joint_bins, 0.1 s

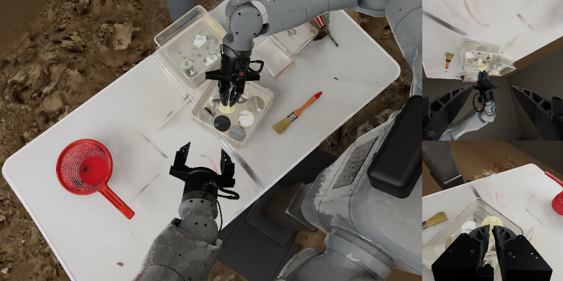R joints -29 -41 4 -87 16 -16 64, 354 -98 127, -25 56 -79, 79 59 17, 9. L joints -43 -57 94 -135 108 33 -19, 313 70 240, 41 -72 -56, 90 40 15, 78. Camera 204 206 1060, 13 -19 -97, -82 -57 0

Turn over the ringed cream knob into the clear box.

130 129 125 121 119 137 128 0 128 128 128 128 128 128 128 255
